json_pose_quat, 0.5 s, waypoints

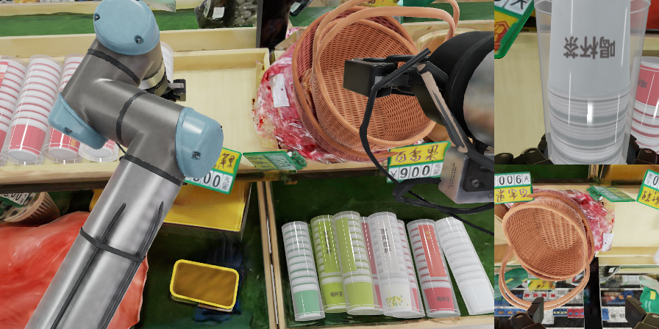R 395 -165 807, 85 0 -53, 0 100 0, 87. L 635 194 547, 48 14 -87, -6 99 14, 76. Camera 94 21 1046, 59 -3 -81, -6 -100 0
{"right": {"position": [0.395, -0.165, 0.807], "rotation": [0.484, -0.001, 0.875, 0.000], "gripper": 0.087}, "left": {"position": [0.635, 0.194, 0.547], "rotation": [0.249, -0.010, 0.966, 0.072], "gripper": 0.076}}

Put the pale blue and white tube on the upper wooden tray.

{"right": {"gripper": 0.088}, "left": {"position": [0.718, 0.239, 0.505], "rotation": [0.240, 0.015, 0.951, 0.192], "gripper": 0.036}}
